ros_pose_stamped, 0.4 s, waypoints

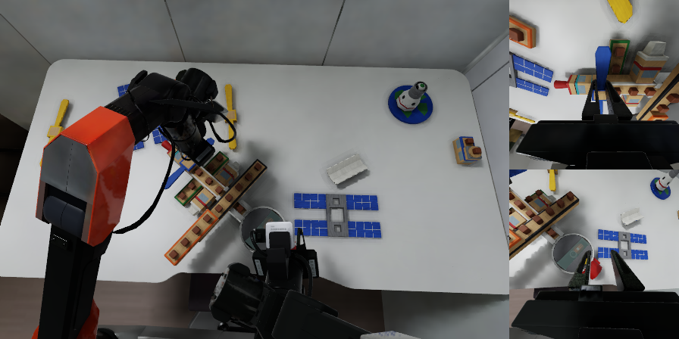R 243 -38 123, 75 -12 -65, 7 -96 25, 32. L 411 179 62, 2 -1 -100, -60 -80 0, 13. Camera 178 23 690, 32 2 -95, 8 -100 0
right_pose: {position: {x: 0.2427, y: -0.0384, z: 0.1228}, orientation: {x: 0.906, y: 0.085, z: 0.403, w: 0.102}}
right_gripper: {position: 0.0323}
left_pose: {position: {x: 0.4114, y: 0.1785, z: 0.0622}, orientation: {x: 0.949, y: -0.314, z: 0.010, w: 0.002}}
left_gripper: {position: 0.0128}

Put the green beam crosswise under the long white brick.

right_gripper: {position: 0.0325}
left_pose: {position: {x: 0.4117, y: 0.1766, z: 0.0655}, orientation: {x: 0.949, y: -0.315, z: 0.000, w: -0.001}}
left_gripper: {position: 0.0276}
